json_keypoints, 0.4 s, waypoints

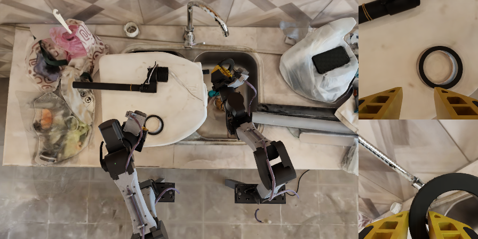R 483 -42 168, 96 26 -13, 10 -70 -71, 18. L 242 258 227, 54 -21 -82, -36 -93 0, 31. Camera 113 107 1343, 14 0 -99, 2 -100 0
{"right": {"points": [368.1, -73.6, 183.1, 481.0, -28.6, 180.9, 484.6, -55.1, 154.1]}, "left": {"points": [177.8, 283.1, 325.3, 233.0, 234.4, 227.2, 251.3, 282.2, 227.0]}}

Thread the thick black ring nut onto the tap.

{"right": {"points": [351.7, -53.3, 202.3, 471.1, -45.0, 215.3, 471.9, -60.0, 202.1]}, "left": {"points": [177.7, 283.3, 325.3, 233.1, 234.7, 227.2, 251.2, 282.3, 227.1]}}
